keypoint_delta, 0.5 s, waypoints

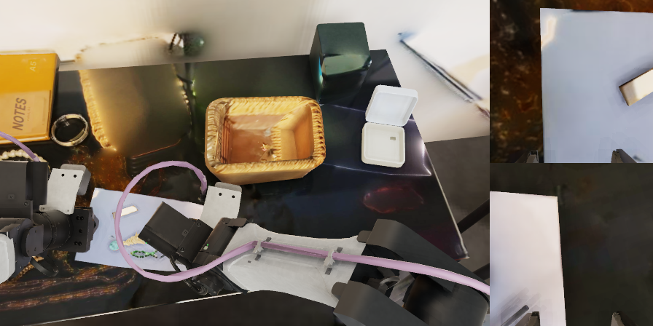R -20 790 261, -3 87 48, 98 11 -13, 30. L -233 795 284, 20 88 42, 98 -16 -14, 31. Camera 834, 4 89 45, 100 -5 0

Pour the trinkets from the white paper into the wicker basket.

R502523505499501497490501500 L499519507491502505499498503
